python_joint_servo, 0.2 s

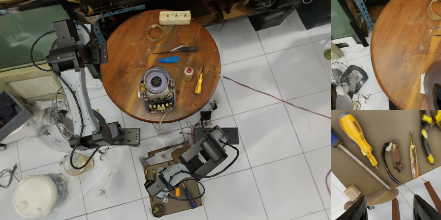R joints 128 112 49 -24 -5 -34, -192 -6 -71, -10 -2 -99, 31 95 -5, 47. L joints 12 78 99 -83 6 10, 284 272 306, 48 0 -88, 0 -100 0, 98. Camera -89 2 1104, 19 0 -98, -1 -100 0
right.servo_j([2.228, 1.963, 0.857, -0.426, -0.092, -0.595])
right.gripper.move(0.047)
left.servo_j([0.206, 1.363, 1.733, -1.450, 0.102, 0.182])
left.gripper.move(0.098)

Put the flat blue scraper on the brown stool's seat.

right.servo_j([2.052, 1.623, 0.785, -0.716, -0.116, -0.282])
right.gripper.move(0.048)
